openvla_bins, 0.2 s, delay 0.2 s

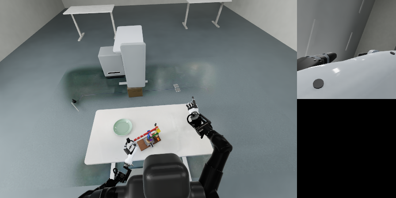R 373 -10 1076, 14 -97 22, 32 26 91, 35, tips -27 114 187, -32 173 207, -38 125 157, -59 130 148, -79 136 140. L -161 353 1052, -48 -66 58, 88 -36 31, 30, tips 10 114 197, 12 178 203, 23 127 151, 45 133 146, 66 138 140. Camera 1238, -2 -65 -76

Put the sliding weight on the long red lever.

128 128 128 128 128 128 107 128 128 128 128 128 128 128 128 128 128 128 128 128 128 128 128 131 132 128 128 128 0 128 128 128 128 128 128 128 128 128 128 128 128 128 128 128
